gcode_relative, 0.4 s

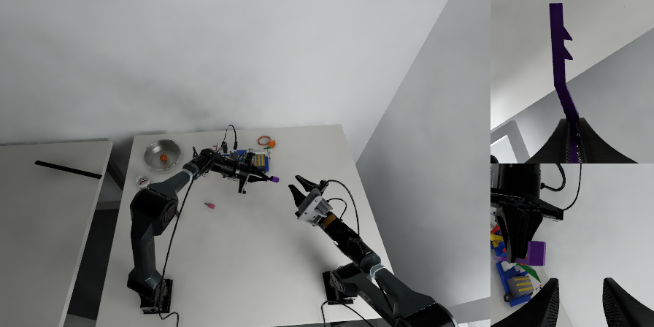R 253 -164 266, 85 52 -5, 34 -47 81, 36. L 331 -67 181, 0 -84 -54, 86 -28 43, 8. Camera -187 15 1029, 57 -2 -82, -4 -100 -1

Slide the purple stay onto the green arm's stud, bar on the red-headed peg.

T1 G91 G1 X2.5 Y8.3 Z-0.1 A-1.1 B-2.2 C1.6 S36.8
T2 G91 G1 X-1.1 Y-3.4 Z3.5 A-0.6 B1.3 C0.8 S0.0
